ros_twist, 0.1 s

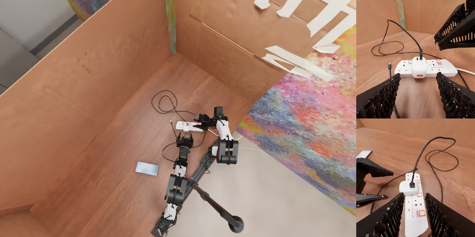R 230 -338 117, 73 40 -56, 47 -88 -2, 40. L 236 -239 76, 49 -82 -29, -86 -52 0, 69. Camera 137 -11 1314, 17 -23 -96, -79 -61 1

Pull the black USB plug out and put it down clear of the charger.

right_twist: {linear: {x: 0.026, y: 0.026, z: -0.028}, angular: {x: 0.03, y: 0.01, z: 0.09}}
right_gripper: {position: 0.040}
left_twist: {linear: {x: 0.018, y: -0.028, z: -0.034}, angular: {x: 0.00, y: 0.00, z: 0.00}}
left_gripper: {position: 0.068}
